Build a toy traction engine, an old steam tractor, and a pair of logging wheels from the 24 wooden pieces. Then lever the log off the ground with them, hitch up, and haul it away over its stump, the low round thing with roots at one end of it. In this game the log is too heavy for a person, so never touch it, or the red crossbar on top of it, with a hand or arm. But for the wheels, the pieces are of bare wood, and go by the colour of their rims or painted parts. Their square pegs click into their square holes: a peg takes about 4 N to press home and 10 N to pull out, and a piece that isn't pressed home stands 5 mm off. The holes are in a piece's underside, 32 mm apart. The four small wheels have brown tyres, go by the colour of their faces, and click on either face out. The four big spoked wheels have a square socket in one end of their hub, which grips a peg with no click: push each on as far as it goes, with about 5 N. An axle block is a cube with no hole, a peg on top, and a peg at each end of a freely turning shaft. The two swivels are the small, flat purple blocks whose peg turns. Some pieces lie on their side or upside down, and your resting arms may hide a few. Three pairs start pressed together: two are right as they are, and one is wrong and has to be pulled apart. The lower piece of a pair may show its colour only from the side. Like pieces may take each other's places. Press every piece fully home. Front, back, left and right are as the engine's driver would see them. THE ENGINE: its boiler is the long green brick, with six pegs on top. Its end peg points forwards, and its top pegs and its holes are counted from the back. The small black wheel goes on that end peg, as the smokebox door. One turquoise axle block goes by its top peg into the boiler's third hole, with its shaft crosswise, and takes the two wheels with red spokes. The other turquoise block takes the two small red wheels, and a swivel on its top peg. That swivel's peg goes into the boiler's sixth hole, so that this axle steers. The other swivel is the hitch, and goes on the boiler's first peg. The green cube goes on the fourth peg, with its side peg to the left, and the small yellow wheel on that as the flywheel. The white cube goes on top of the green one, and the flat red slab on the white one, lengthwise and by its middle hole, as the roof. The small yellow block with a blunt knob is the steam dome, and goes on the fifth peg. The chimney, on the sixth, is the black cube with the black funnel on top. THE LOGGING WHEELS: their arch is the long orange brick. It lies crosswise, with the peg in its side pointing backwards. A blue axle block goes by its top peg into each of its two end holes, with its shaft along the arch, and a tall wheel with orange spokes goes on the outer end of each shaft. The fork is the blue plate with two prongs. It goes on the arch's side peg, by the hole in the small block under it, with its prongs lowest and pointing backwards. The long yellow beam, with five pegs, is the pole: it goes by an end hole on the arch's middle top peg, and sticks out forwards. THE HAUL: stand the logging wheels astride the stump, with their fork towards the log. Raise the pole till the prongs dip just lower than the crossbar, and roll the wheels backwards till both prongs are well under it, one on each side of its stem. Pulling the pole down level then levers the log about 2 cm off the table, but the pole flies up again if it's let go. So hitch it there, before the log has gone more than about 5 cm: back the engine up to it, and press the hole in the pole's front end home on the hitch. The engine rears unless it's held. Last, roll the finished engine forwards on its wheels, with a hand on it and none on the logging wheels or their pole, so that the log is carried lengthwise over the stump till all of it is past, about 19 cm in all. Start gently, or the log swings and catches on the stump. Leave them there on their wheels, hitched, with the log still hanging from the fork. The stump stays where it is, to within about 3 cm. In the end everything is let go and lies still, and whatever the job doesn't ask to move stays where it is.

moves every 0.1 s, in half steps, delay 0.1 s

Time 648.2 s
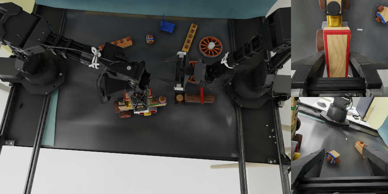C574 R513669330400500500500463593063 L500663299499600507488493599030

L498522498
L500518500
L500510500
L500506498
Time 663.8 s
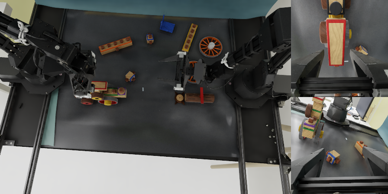C574 R513669330400500500500463593063 L458656310503600506503493600043

L498488500
L500492500
L500494498
L500494498
L500496500
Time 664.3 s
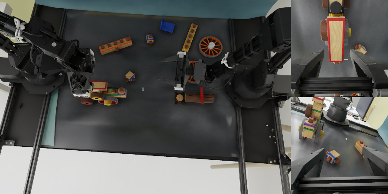C574 R513669330400500500500463593063 L458655309503600506503494600043

hold
hold
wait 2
R489516523485506489492
R478532545473514477492
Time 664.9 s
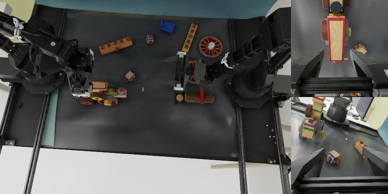C574 R513671330400503500499465594060 L458654309503600506503494600043

R471550579456526466495
R470558601446534458500
R483560613442542457500
R495552614440546459500
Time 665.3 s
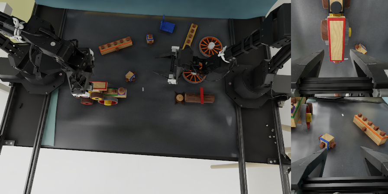C574 R509682345406530513512495599055 L458654309503600506503494600043

R511542608440550461500
R519534605442552463500
R534524597444556466500
R544516592447558468500
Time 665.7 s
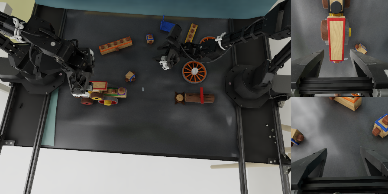C574 R513692363423559524546524586055 L458654309503600506503494600043

R554504584447560470500
R561496577449562470500
R569482569451566472500
R577476563455566472500
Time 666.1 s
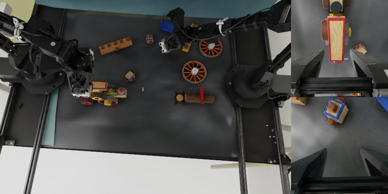C574 R525695376448582525580535549055 L458654309503600506503494600043

R582464554459566472500
R588456546459568472500
R592448536461568472500
R595444528461570472500
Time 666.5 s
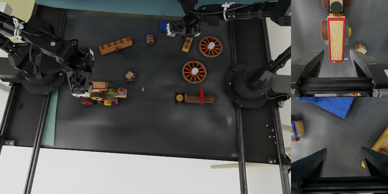C574 R541691384475595517597525502055 L458654309503600506503494600043

R587458520467564473500
R579478513471558473500
R548510508483536485500
R522538505492514492500
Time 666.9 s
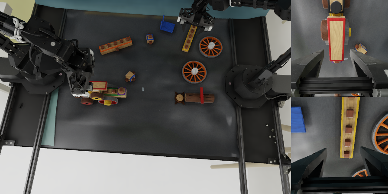C574 R556688386494600505593508464055 L458654309503600506503494600043

R504532504
R502518498
R502506498
R502504498
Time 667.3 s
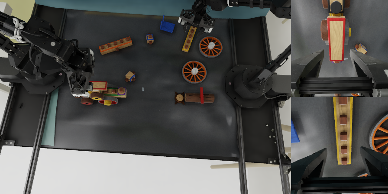C574 R556691387494600504593507463055 L458654309503600506503494600043

hold
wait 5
R504522500500500498500
R508546498498500496500
R504554498
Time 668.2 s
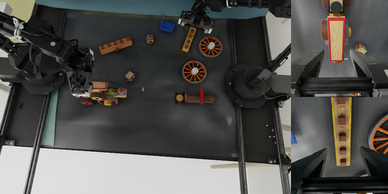C574 R557695386496600503593505463055 L458654309503600506503494600043

R502550500
R500536500
R500528502
R502516500
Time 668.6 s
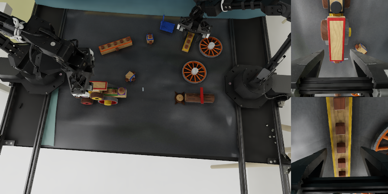C574 R557703386496600502593504463055 L458654309503600506503494600043

R500508502
hold
hold
R500500502502502502460
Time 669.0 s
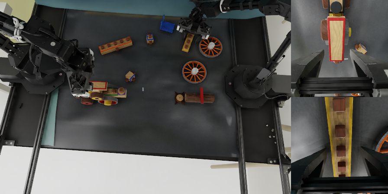C574 R557704386496600502593504463055 L458654309503600506503494600043

R500500502500502500460
R502500500500502500460
R502500500500500500470
R500500498500500500471
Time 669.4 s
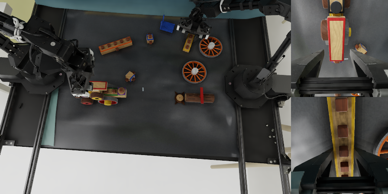C574 R557704386496600503593505463031 L458654309503600506503494600043

R502500498500500500471
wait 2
R496494504
R492490506502500502490
R488466507502496502490
R482442505502494504490
R440426497504470506490
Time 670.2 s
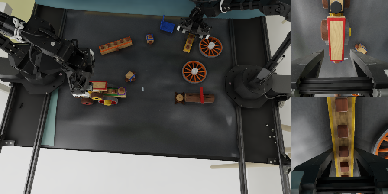C574 R558701386497600501593503463031 L458654309503600506503494600043

R399422484506448506490
R368440460504430506490
R355454444502422506490
R357470432502420504490
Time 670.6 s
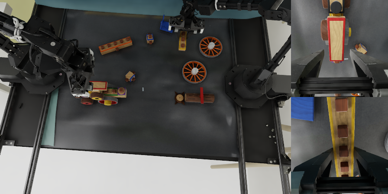C574 R540692379495600501600505499031 L458654309503600506503494600043

R360476422502422504490
R370482412500424504490
R374484403500424504490
R396506410500436504490
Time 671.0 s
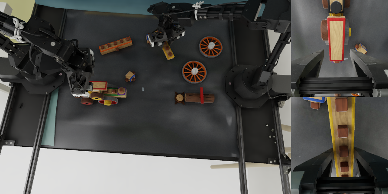C574 R519690363496600498589505545031 L458654309503600506503494600043

R412526422500446506490
R444540454500468506490
R467542481502486506490
R480524499502496506490
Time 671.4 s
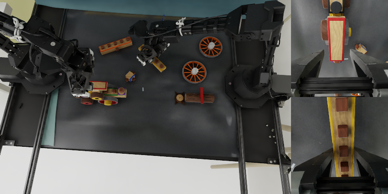C574 R511698352497600497576505565031 L458654309503600506503494600043

R486506503
R490496500
R492494502
R490492502
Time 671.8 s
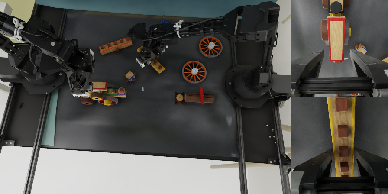C574 R510699353496600497576505565031 L458654309503600506503494600043

R494494502
R494494500
R494494500
R496494502
R496494502
R496494502
R496496500
R498496498
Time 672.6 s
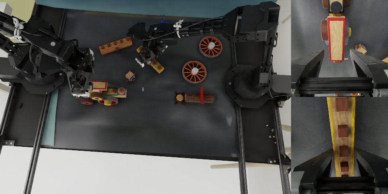C574 R509699353495600497576506565031 L458654309503600506503494600043

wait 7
R502514498500502498490
R506530496500504496490
R506536496
R510540496498502494490
R510530496
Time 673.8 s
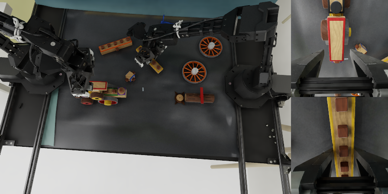C574 R508700353493600498577507564031 L458654309503600506503494600043

R508520496500500496490
R510518498500500496514
R510520496500500494513
R510516496500500494511
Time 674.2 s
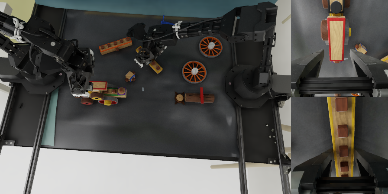C574 R508701353493600498577507564041 L458654309503600506503494600043

R512520495
R510518496
R510518496
R508516496
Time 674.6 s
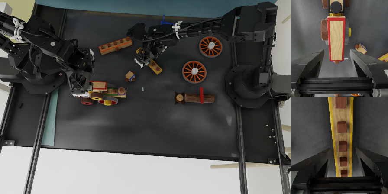C574 R508701353494600498577506564042 L458654309503600506503494600043

R508514494 L520500501498482500512
R506508496 L538500506498464500512
R502478498 L569502513498438500507
R498452500 L589504522496420500500
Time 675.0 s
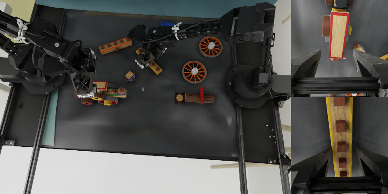C574 R510703353497600497577504564042 L464655310502600506484494599054

R508418510500502502500 L599510532496412500500
R517392519500506508500 L602512536496410500500
R548380534502512510500 L600518542496410500500
R580382549502520508500 L598520546496410500500
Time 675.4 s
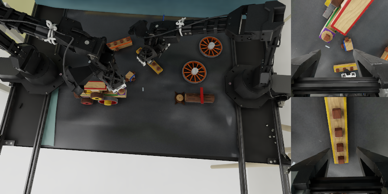C574 R514690353497600497578504562042 L480658317498600505434495575054

R610394551500524504500 L596524552496410498500
R624406547500526504500 L595526556496410498500
R634420534502526504500 L591530562498410498500
R639430522502526504500 L589534566498410498500
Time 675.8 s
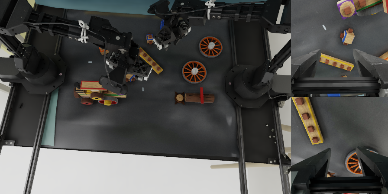C574 R534674361495600498586505550042 L494664327496600503404495528054

R639444510500526504500 L583538572498410498500
R638456500500526502500 L580540579496410498500
R610470495500520502500 L576546585496410496500
R586482492500516500500 L572550587498410496500
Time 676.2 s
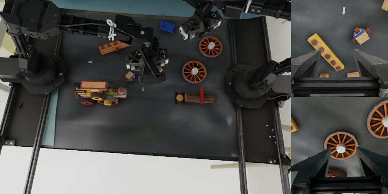C574 R557665362493600499593506537042 L505673339494600499404494473054

R546494496500508500500 L562562579498422496500
R520498499 L551574570498436496500
R506502502 L532568545500462496500
R504502504 L517556523500482494500
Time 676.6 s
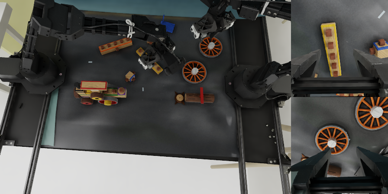C574 R562664361493600500594506534042 L511688349494600497422493437054

R502500504 L509524512500494494500
R502500504 L502506508
L500494508
L500492508
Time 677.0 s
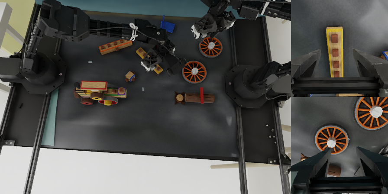C574 R563664361493600500594506534042 L512692350495600497423495436054

L500492508
L500490508
L500490508
L500490506
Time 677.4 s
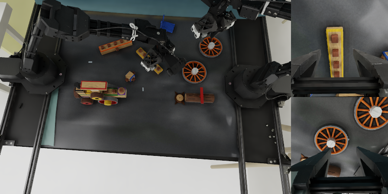C574 R563664361493600500594506534042 L512693350495600497423495436054

L502490504
L502490502
L502490500
L502490500
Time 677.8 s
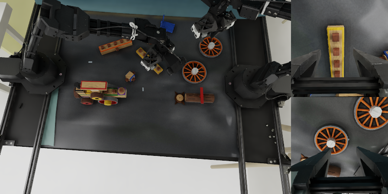C574 R563664361493600500594506534042 L512692351496600497424495435054

L502494500
L502496500
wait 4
L496524502
L494546506500498502500
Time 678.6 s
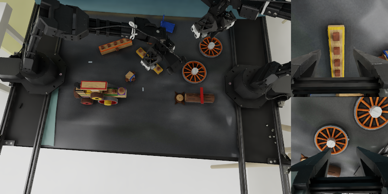C574 R563664361493600500594506534042 L512692351497600497424496435054

L494558506
L496562504
L494562502
L492554502
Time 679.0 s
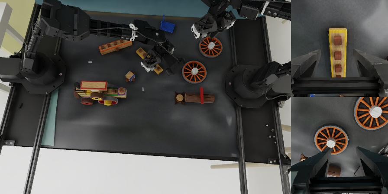C574 R563664361494600499594506534042 L513698351498600497424497435054

L492542500
L492534502
L492530500
L492528502
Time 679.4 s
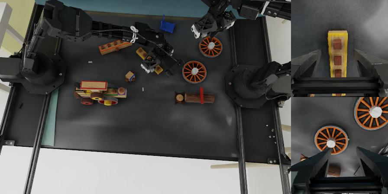C574 R563664361493600500594506534042 L513700351498600497424497435054

L492526502500498506460
L492526502500498506460
L494518502500500504460
L496512502500500502471
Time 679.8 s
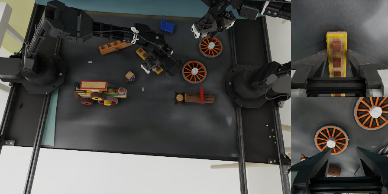C574 R563664361493600500594506534042 L512702351497600497425496434031

L496512502500500502471
L496512500500500502471
L496512502
L496512500
L496508500
L500502502
L496476504500502500490
L492450508
L468422537500510500490
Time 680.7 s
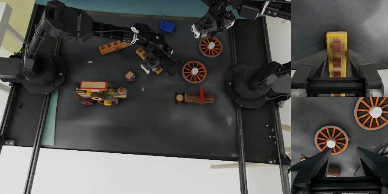C574 R563664361493600500594506534042 L511701352495600497425494434031

L449398564502516496490
L418402586502520496490
L398418597502522496490
L382434587502524498490
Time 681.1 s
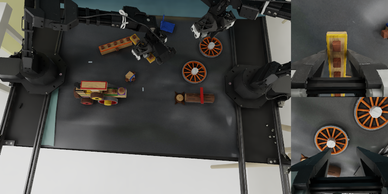C574 R563664361493600500594506534042 L499687365495600497417494444031

L373444580502526498490
L365458564502528498490
L360470554502528498490
L382506541500520498490
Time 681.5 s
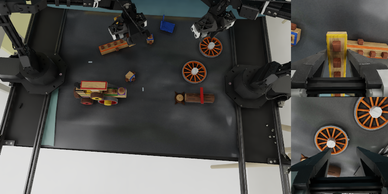C574 R563664361493600500594506534042 L476679378495600498409495460031

L405536530500514498490
L443556517500508500490
L468560507
L488540501
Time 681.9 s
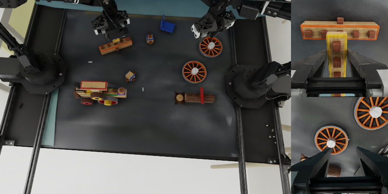C574 R563664361493600500594506534042 L464685383497600499407497464031

L494524498
L496514498
L496512498
L496512498
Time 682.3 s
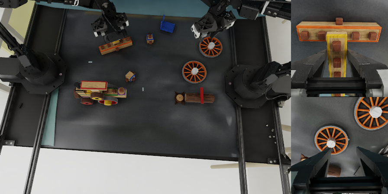C574 R563664361493600500594506534042 L464687383497600499407497465031

L496510498
L498508500
L498504500
hold
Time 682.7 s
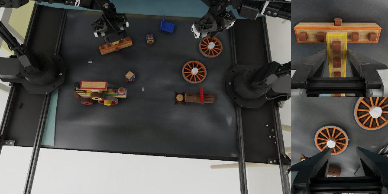C574 R563664361493600500594506534042 L463688383496600499406496465031

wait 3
L500498500
L498496498
L500502498
L500506498
L498510498
L498510500
L500506500
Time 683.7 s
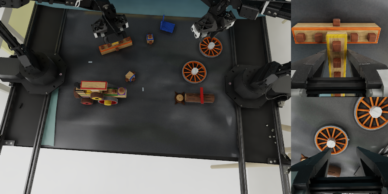C574 R563664361493600500594506534042 L463690383496600499406495465031

hold
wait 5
L500502502
L500504500
L500504500
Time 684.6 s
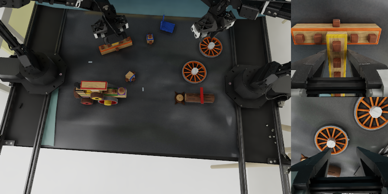C574 R563664361493600500594506534042 L463690383496600499406495465031

hold
L502502502
L502504502
L500504500
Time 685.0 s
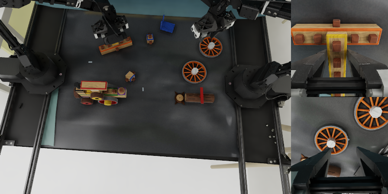C574 R563664361493600500594506534042 L463691383496600499406496465031

L502504502
L502506502
L502508500
L500508502
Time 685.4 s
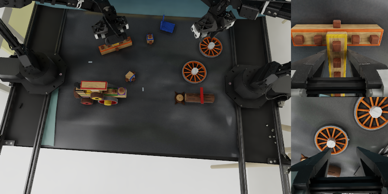C574 R563664361493600500594506534042 L463692383496600499406495465031

L500510500
L500516500
L502520500
L500522500
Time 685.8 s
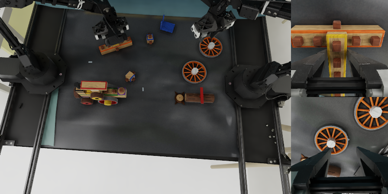C574 R563664361493600500594506534042 L463694383496600499406496466031

L502516500
L500516500
L500516500
L502514500
L502502502
L500490500
L500490500
L500492500
L502492500
